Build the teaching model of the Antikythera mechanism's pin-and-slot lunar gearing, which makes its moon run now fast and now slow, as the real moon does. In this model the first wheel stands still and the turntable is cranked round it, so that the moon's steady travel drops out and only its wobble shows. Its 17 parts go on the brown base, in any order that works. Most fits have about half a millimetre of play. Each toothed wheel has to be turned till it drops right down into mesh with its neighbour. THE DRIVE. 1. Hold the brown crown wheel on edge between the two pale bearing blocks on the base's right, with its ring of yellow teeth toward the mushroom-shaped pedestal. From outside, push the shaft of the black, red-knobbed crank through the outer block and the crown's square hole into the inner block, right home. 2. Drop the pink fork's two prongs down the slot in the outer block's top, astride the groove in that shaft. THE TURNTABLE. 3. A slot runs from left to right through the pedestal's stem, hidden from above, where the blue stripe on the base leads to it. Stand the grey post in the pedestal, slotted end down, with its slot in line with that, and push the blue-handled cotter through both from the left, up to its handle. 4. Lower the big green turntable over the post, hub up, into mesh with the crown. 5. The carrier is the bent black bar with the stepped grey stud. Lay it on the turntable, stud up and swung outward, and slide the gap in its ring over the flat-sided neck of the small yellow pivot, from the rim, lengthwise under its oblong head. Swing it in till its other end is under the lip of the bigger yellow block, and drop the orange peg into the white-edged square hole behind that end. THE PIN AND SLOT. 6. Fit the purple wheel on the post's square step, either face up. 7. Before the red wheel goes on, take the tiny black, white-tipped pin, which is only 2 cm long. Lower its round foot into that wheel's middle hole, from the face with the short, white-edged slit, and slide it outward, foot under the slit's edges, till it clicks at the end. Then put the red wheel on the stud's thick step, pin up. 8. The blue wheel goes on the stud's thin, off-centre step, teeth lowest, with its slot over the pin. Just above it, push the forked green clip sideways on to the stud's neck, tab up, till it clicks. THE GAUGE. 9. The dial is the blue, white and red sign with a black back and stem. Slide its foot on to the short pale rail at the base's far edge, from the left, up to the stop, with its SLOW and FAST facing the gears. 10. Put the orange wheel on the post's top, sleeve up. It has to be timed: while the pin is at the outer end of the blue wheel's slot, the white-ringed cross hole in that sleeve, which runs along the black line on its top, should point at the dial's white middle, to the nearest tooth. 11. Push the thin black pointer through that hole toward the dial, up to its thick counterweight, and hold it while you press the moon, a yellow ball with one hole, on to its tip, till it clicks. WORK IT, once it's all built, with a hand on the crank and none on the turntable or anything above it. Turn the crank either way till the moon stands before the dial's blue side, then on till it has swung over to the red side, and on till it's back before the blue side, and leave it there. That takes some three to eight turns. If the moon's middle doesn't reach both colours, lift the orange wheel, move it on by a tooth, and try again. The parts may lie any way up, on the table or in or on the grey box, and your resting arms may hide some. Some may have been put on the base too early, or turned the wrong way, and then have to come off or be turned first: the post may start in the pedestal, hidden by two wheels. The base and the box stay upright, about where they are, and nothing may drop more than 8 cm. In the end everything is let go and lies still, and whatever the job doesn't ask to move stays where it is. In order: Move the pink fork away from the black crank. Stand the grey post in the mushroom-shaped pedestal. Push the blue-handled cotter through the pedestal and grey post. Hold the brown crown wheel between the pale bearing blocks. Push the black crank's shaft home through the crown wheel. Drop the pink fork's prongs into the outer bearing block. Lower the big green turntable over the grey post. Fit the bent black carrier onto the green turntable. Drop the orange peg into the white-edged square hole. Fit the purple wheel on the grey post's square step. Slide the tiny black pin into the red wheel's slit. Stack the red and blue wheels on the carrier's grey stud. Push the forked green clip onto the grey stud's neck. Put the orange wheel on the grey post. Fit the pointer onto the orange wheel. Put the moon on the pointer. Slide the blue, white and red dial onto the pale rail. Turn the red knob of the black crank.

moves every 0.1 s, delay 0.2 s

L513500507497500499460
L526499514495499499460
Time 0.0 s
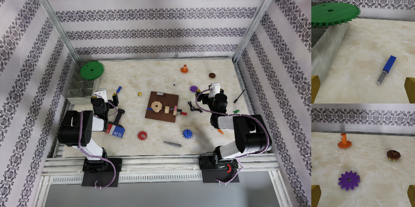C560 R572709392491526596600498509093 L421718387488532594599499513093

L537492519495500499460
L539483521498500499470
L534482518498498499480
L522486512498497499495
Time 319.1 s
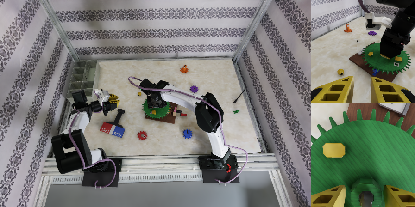C560 R498722371496596527599500515040 L449694365585521548549499413017

R498467492
R498473493
R500477493
R499477495
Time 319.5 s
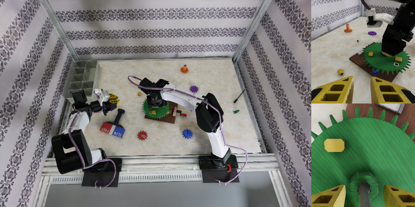C560 R498719369498597526599498515040 L449694365585521548549499413017

R498477496502500503500
R498477496502500503500
R498478497502500503500
R498482498502500503500
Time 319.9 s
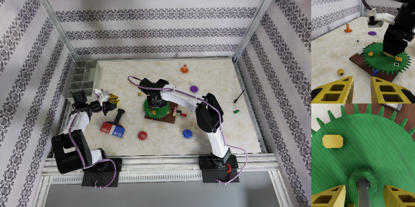C560 R499717369498597526599498515040 L449694365585521548549499413017

R499489499
R501498499
R501503499
R500504500
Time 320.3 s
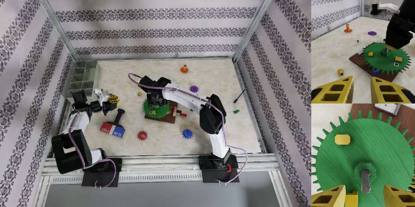C560 R498713368495596528599500515040 L449694365585521548549499413017

R500504500
R500504500
R500504500
R500503500
R500503500
R500503500
R500503500
R500487499502498501500
R501472499504497503500
R502449498508496506500
R502427498511495510500
R510416499513490510500
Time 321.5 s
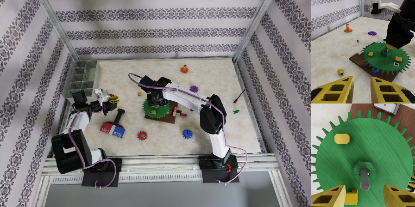C560 R499710368494596529599501515040 L449694365585521548549499413017

R519416499513487508500
R532440501509484501500
R540461504505483495500
R543477508502484492500
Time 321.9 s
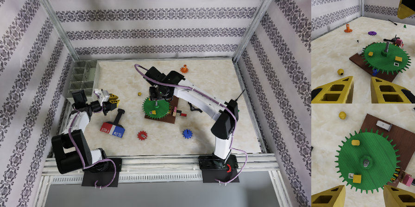C560 R502685366481590539596509526040 L449694365585521548549499413017

R543489507498482490500
R542494504496480490500
R536494502496481492500
R536499501495481493500
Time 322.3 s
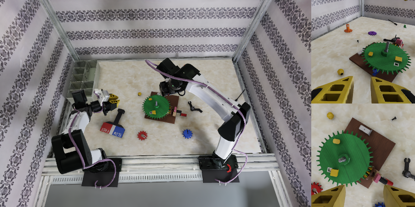C560 R517682371487592538593498537040 L449694365585521548549499413017

R536504500493480493500
R532507499493481494500
R532515499491482494500
R530521499490482495500
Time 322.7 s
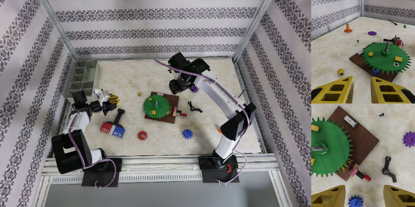C560 R529683374491594533587491549040 L449694365585521548549499413017

R530523500490483496500
R527529500490486497500
R522534501490487499500
R519538503491489500500
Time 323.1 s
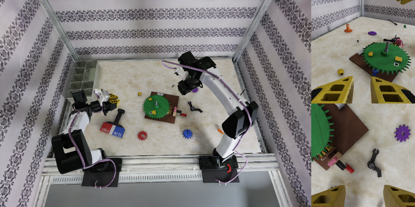C560 R540690375496597523579489560040 L449694365585521548549499413017

R510527506494492502500
R507530507495493502500
R504537507494494503500
R508549505491495502500
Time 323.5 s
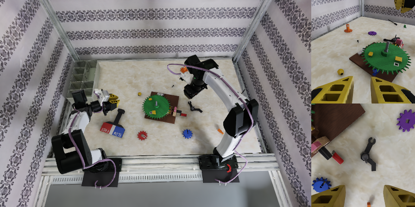C560 R547698375499599516575490566040 L449694365585521548549499413017

R506540505493496502500
R504537504494497503500
R503532502495497503500
R504533500494497503500
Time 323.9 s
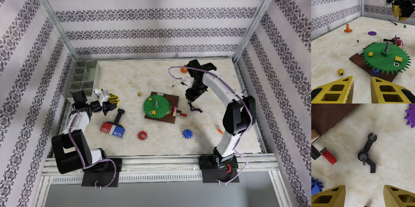C560 R551709375501600510573493568040 L449694365585521548549499413017

R504532500494498503500
R502528500494498503500
R501524500495498504500
R501521499495499504500
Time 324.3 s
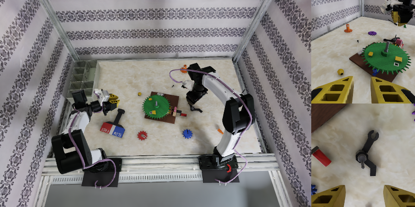C560 R553716375502600506572494569040 L449694365585521548549499413017

R501520497494499504500
R501520496494499503500
R501520496494499503500
R501520495494499503500
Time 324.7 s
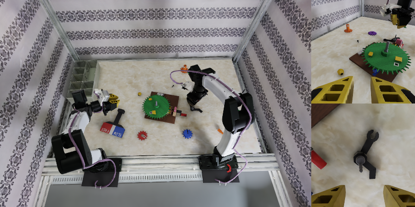C560 R554718375502600506572494569040 L449694365585521548549499413017

R501518496494499503500
R500515497495500504500
R499513498495500504500
R498512498495500504500
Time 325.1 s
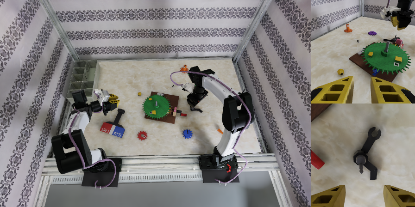C560 R555721374503600504572495569040 L449694365585521548549499413017

R498512498495499504500
R498512497495499504500
R498509498497499503500
R498505498
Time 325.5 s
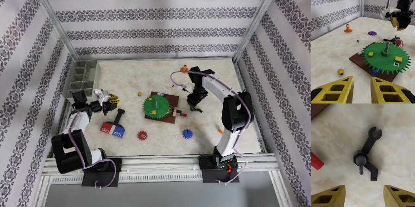C560 R555722374501600502572498570040 L449694365585521548549499413017

R498502499
hold
hold
hold
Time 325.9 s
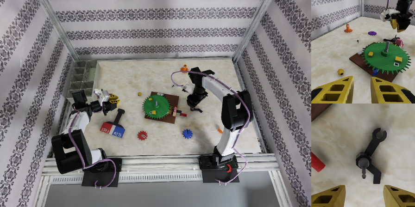C560 R554723374499600501571500570040 L449694365585521548549499413017

hold
R501511501500501499500
R500521504501502499500
R500519504
R500518505
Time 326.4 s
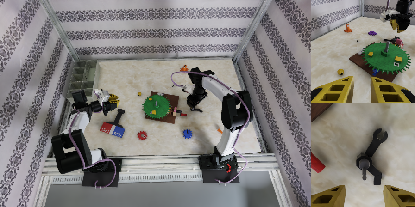C560 R554726373499600500571501570040 L449694365585521548549499413017

R500514506503502500500
R500515505
R500511504
R500509504
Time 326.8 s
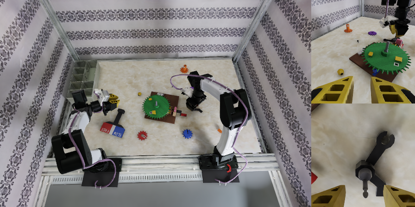C560 R554733373500600499571501570040 L449694365585521548549499413017

R500507504
R501508502501502499500
R501509501
R501509501
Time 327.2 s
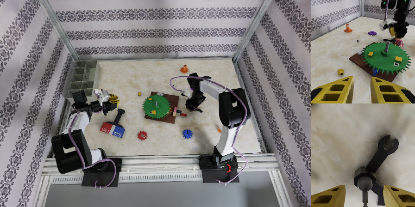C560 R554735374499600500571500570040 L449694365585521548549499413017

R501508501500502499500
R501506501
R501503501
hold
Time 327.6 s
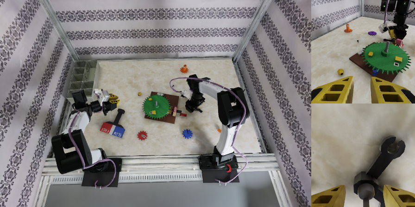C560 R554738373500600499571501570040 L449694365585521548549499413017

hold
hold
R501500501500502499482
R501500501500502499482
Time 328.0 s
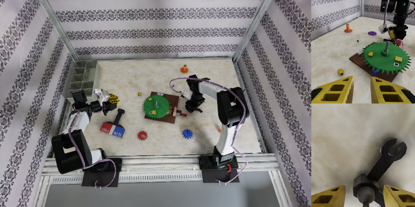C560 R554739373500600499571501570036 L449694365585521548549499413017

R501500501500501499491
hold
R501500501500500499489
R501500501500500499489
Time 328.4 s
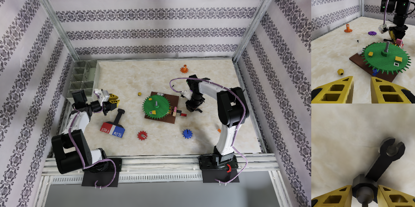C560 R554739373500600499572501569026 L449694365585521548549499413017

R501500501500500500490
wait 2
R501495499
R501490498499500499490
R501481497
R501473497
R500468500
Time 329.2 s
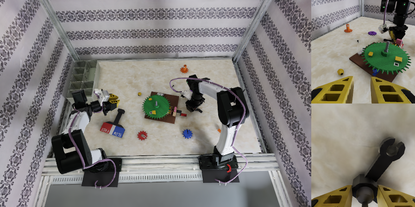C560 R555738373500600498572501569025 L449694365585521548549499413017

R499466501502499500490
R499471500
R500477499
R500479499503499501490
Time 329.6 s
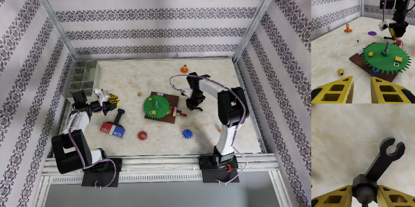C560 R554734374500600497572502569025 L449694365585521548549499413017

R499479501504499501490
R499479502504499501490
R499479502504499501490
R499482502504499501490
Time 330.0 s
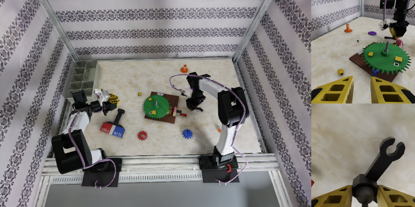C560 R555733373501600496573502569025 L449694365585521548549499413017

R499488501503500501490
R500496499
hold
hold
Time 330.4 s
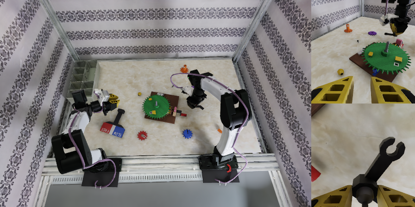C560 R554728373499600500572501569025 L449694365585521548549499413017

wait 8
R492493489499508499490
R484484477498516499490
R477472464498524499490
R472464455499528499490
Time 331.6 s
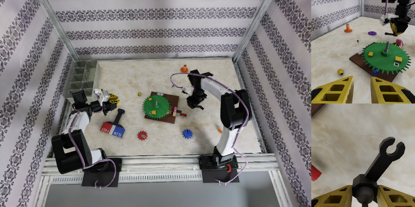C560 R552726371499600500578501563025 L449694365585521548549499413017

R475463449498531499490
R480468447497532498490
R483477449496533498490
R484484452496534498490
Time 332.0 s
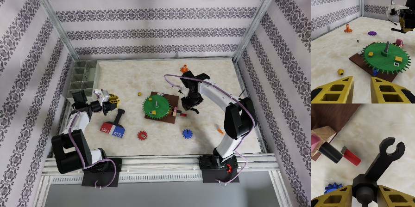C560 R543714360498600503589501546025 L449694365585521548549499413017

R482493459496534498490
R480499465497534499490
R475508471498534499490
R472514475498534499490
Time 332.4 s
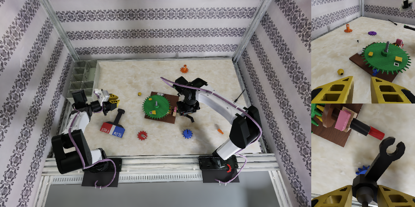C560 R535709348498600502598502520025 L449694365585521548549499413017

R469521481499532500490
R466527487500531500490
R470530492500526500490
R469534492500524500490
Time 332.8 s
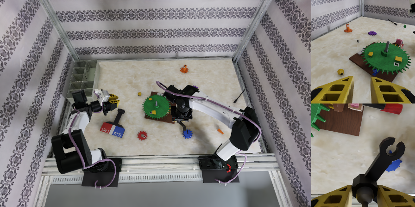C560 R526712339498600502600502492025 L449694365585521548549499413017

R469535492500524500490
R469535491500522500490
R471537488500521499490
R475535487500518499490
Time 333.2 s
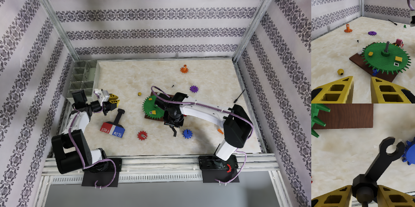C560 R517720336498600501596502473025 L449694365585521548549499413017

R479532488500516499490
R484530491500512499490
R488528494500509499490
R492526495500506498490
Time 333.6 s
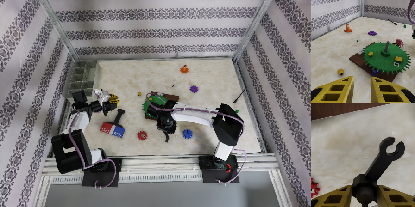C560 R510728331497600501591503460025 L449694365585521548549499413017

R495521496500503498490
R498520497
R501520497
R503521497499501497490
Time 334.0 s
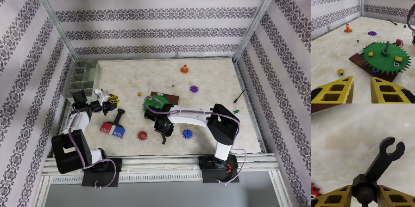C560 R507731331496600502590504456025 L449694365585521548549499413017

R503522497499501496490
R502519497499501496490
R502519497499501497490
R503519497499500497490
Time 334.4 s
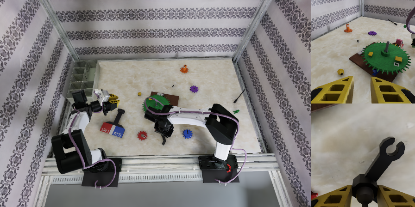C560 R508734330497600502589503456025 L449694365585521548549499413017

R504518497499500496490
R503515497499500496490
R503514497499500497490
R503512497499500497490
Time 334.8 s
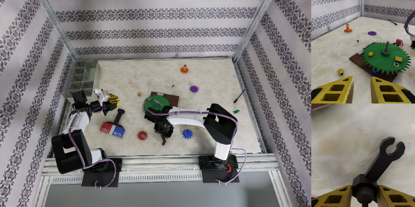C560 R508736330497600501589503455025 L449694365585521548549499413017

R503512497499500497490
R504512497499500497490
R503511497499500497490
R502507498
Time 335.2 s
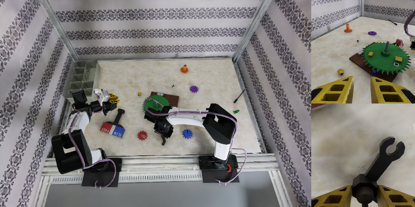C560 R508738330499600501589502455025 L449694365585521548549499413017

R500502499
hold
hold
R500501500501500500514
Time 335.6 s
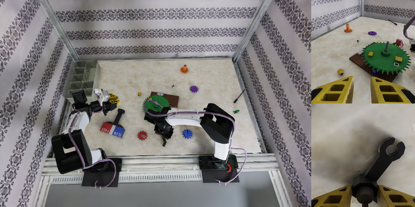C560 R509739330500600500590500456025 L449694365585521548549499413017

R500500500501500500510
R500500500501500500506
hold
R504491501500500499500
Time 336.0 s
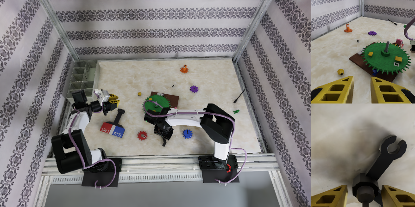C560 R508739329499600501590501455035 L449694365585521548549499413017

R506482500498500498500
R504473500499500499500
R500465502500500501500
R497468503
